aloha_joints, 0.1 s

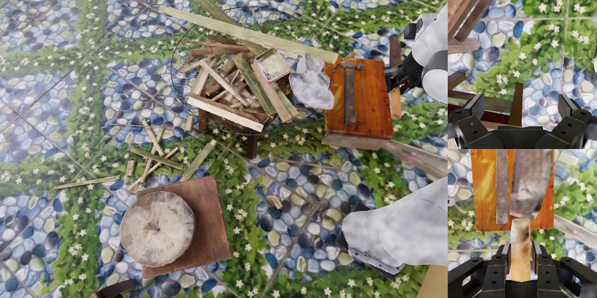R joints -19 -47 -24 -148 -27 105 -13, 204 -563 367, -3 -15 -99, -88 -47 10, 23. L joints -1 -41 -1 -154 1 111 44, 322 274 317, -2 2 -100, -100 2 2, 85. Camera 321 63 987, 24 -30 -92, -80 -60 -2
[-0.019, -0.717, -0.011, -2.684, 0.013, 1.944, 0.768, 1.00, -0.339, -0.829, -0.418, -2.585, -0.464, 1.839, -0.231, 0.27]

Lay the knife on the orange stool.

[-0.019, -0.717, -0.011, -2.684, 0.013, 1.944, 0.768, 1.00, -0.337, -0.757, -0.525, -2.634, -0.521, 1.992, -0.278, 0.00]
